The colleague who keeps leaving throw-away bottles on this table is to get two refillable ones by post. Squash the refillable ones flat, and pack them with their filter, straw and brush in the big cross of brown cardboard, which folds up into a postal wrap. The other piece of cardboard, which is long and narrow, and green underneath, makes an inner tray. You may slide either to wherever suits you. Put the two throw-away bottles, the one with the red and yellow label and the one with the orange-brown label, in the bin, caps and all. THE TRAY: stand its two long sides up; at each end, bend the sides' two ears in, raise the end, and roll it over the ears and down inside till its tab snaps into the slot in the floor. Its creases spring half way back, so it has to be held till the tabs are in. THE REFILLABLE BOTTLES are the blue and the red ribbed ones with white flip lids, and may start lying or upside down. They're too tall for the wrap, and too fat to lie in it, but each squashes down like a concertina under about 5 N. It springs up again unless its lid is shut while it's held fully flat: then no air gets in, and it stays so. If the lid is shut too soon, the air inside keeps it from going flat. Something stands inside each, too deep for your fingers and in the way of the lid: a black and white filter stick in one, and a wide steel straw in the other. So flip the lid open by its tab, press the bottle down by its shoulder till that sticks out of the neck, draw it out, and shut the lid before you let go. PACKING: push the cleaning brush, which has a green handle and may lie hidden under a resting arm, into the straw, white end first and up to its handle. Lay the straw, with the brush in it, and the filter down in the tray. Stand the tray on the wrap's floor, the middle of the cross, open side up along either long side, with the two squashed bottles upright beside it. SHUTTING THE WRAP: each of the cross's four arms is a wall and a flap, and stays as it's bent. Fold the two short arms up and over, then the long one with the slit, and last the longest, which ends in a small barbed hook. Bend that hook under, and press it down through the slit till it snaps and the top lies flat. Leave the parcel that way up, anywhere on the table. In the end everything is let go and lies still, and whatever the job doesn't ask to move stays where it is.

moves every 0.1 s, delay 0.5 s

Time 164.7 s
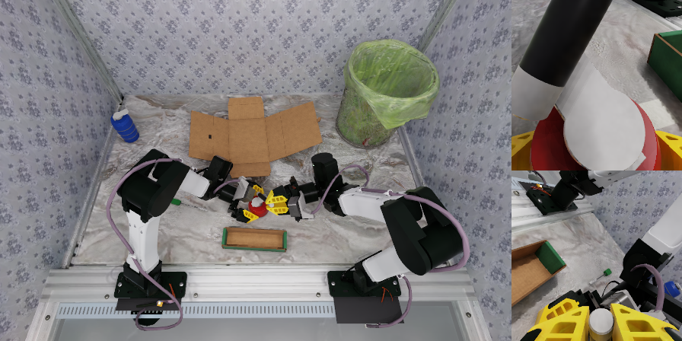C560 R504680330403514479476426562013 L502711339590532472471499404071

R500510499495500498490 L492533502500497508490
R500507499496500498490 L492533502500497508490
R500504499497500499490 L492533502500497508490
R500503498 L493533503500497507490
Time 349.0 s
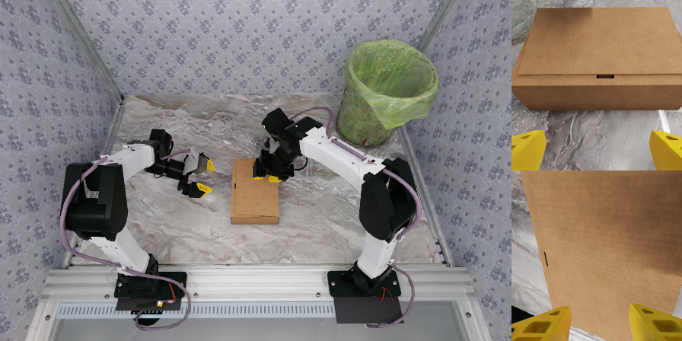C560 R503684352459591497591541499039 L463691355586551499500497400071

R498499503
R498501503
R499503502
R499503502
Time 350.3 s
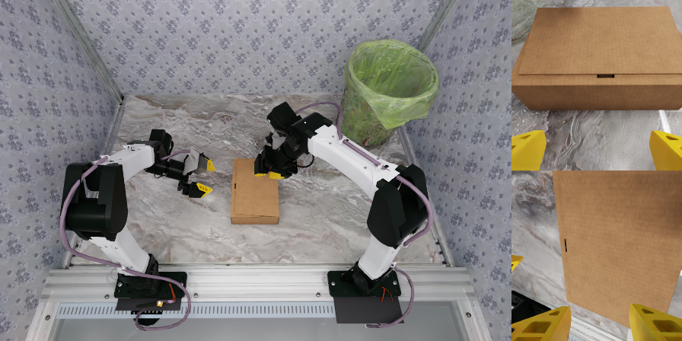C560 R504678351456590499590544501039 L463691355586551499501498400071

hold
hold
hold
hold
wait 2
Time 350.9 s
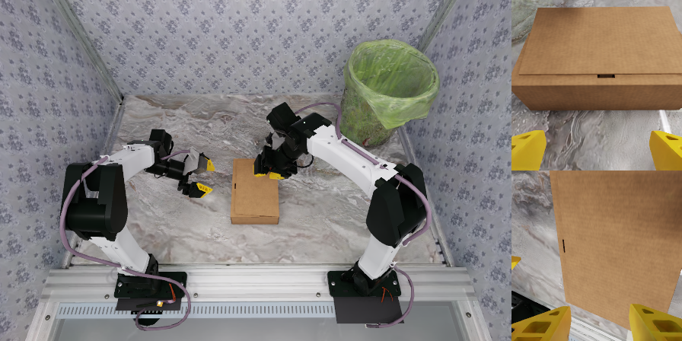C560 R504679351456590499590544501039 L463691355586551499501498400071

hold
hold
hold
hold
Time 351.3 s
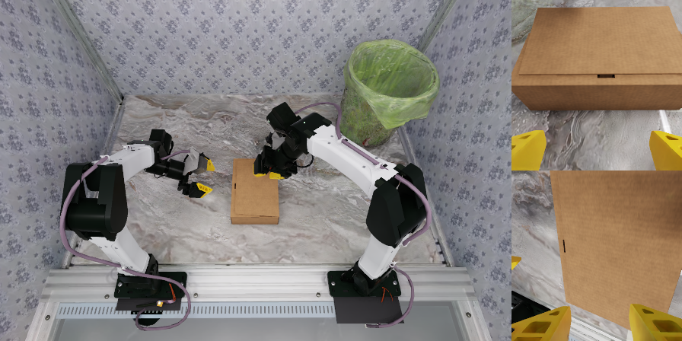C560 R504679351456590499590544501039 L463691355586551499501498400071

hold
hold
hold
hold
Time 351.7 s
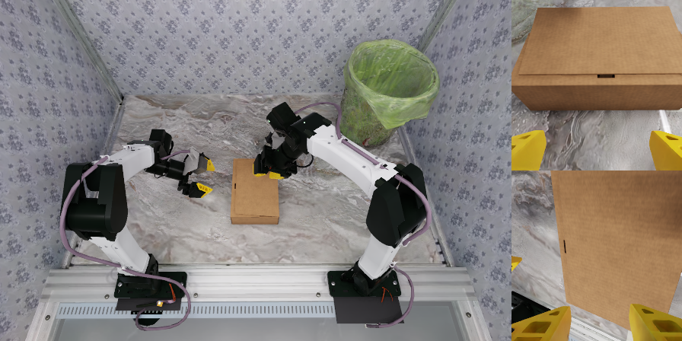C560 R503679351456590499590544501039 L463691355586551499501498400071

done
